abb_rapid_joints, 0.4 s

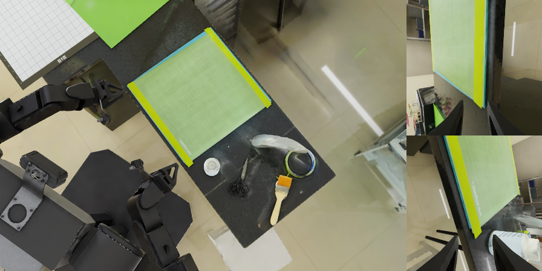R joints 9 39 52 -128 36 -7 68, 258 -162 48, 84 -4 -54, 47 -43 77, 38. L joints 4 -30 -23 117 -47 -49 -5, 377 120 42, 65 -52 -55, -54 19 -82, 27. Camera 210 -319 1288, 15 10 -98, 54 -84 0
T_ROB_R: MoveAbsJ [8.7,38.8,52.1,-128.3,36.0,-6.8,68.3], vmax, fine, tool0;
T_ROB_R: g_MoveTo 38.5;
T_ROB_L: MoveAbsJ [4.0,-30.3,-23.3,116.8,-47.0,-49.1,-5.4], vmax, fine, tool0;
T_ROB_L: g_MoveTo 26.7;

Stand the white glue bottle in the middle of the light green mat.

T_ROB_R: MoveAbsJ [15.5,38.2,47.7,-128.4,33.8,-21.8,63.6], vmax, fine, tool0;
T_ROB_R: g_MoveTo 50.0;
T_ROB_L: g_MoveTo 27.7;
